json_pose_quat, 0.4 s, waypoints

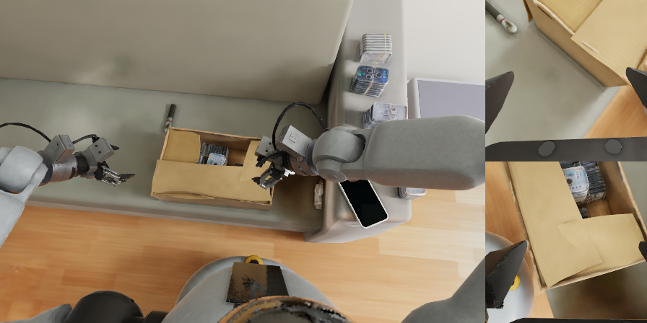R 386 12 276, 17 47 -87, 94 -34 0, 97. L 373 397 220, 37 -44 -82, -76 -64 0, 98. Camera 116 33 1101, 31 3 -95, 10 -100 0
{"right": {"position": [0.386, 0.012, 0.276], "rotation": [0.148, -0.791, -0.555, -0.212], "gripper": 0.097}, "left": {"position": [0.373, 0.397, 0.220], "rotation": [0.128, 0.865, -0.402, 0.273], "gripper": 0.098}}

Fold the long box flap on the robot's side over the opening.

{"done": true}
